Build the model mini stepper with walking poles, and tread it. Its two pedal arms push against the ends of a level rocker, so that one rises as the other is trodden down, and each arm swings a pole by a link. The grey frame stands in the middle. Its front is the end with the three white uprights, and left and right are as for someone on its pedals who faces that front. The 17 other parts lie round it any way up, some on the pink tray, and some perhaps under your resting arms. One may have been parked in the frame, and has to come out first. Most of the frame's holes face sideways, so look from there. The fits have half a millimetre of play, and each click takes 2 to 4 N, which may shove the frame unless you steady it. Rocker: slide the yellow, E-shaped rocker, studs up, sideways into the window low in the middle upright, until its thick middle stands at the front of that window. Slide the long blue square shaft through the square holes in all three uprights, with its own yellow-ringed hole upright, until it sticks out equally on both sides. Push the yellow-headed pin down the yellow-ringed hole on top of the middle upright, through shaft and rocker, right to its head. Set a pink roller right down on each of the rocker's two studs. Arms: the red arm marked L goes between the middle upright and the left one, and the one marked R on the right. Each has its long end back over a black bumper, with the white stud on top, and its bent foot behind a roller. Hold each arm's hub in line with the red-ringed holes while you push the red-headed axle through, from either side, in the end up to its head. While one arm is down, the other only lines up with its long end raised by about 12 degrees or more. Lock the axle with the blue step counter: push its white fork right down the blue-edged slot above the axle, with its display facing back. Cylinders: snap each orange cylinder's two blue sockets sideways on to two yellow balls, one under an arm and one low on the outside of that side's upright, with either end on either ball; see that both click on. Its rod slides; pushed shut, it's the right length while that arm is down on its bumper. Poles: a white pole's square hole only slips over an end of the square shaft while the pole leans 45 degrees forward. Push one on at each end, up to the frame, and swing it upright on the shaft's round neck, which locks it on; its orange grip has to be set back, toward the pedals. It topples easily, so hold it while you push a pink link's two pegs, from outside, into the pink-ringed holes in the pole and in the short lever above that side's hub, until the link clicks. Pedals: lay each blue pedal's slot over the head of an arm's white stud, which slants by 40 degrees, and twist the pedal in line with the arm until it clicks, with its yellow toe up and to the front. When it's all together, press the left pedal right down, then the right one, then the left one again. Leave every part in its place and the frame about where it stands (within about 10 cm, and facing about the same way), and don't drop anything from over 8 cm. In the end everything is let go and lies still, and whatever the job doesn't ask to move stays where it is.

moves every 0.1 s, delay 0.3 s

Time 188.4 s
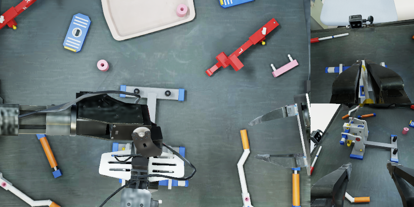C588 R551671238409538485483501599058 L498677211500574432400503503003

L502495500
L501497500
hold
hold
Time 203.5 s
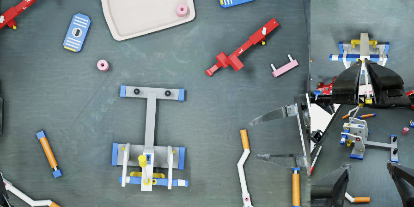C588 R551671238409538485483501599058 L499681200506597525400506502003

L498519502
L499519502
L498518502
L498518502
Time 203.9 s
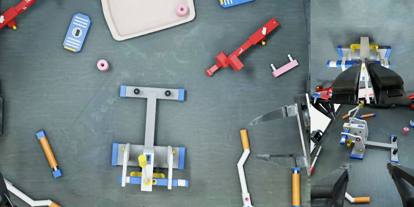C588 R551671238409538485483501599058 L500686200506597525400506501003

L499518502
L498512502
L498512502
L498511502
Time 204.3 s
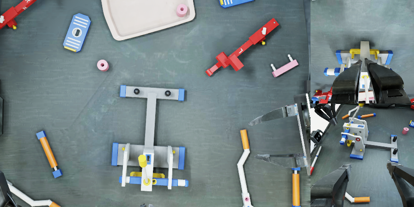C588 R551671238409538485483501599058 L500692200506597525400506501003

L498512503
L498509502
L498509503
L498510503
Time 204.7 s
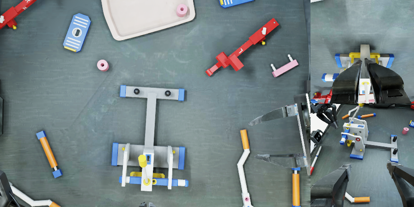C588 R551671238409538485483501599058 L500695200506597525400506501003

L497511503
L497510503
L497507503
L498504503
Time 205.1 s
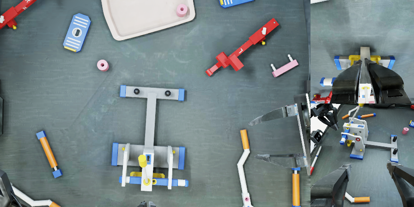C588 R551671238409538485483501599058 L500698200506597525400506501003

L498503502
L498503503
L498503502
hold
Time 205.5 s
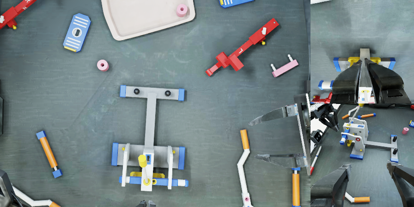C588 R551671238409538485483501599058 L499699200506597525400506501003

hold
hold
hold
R491497488496498501500 L500485500499499500528
